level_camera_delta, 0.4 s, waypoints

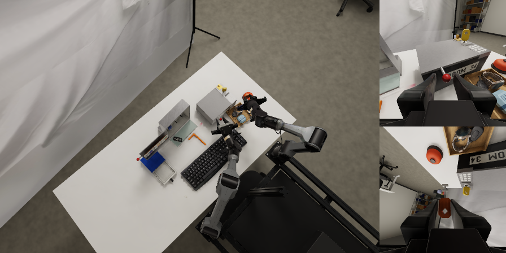R 318 1223 526, -11 61 78, -94 18 -28, 25. L 175 1350 435, -29 35 89, 95 1 30, 37. Camera 1434, -1 96 28, 100 1 0

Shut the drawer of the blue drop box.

R493500497500499500490 L497489474499502497501
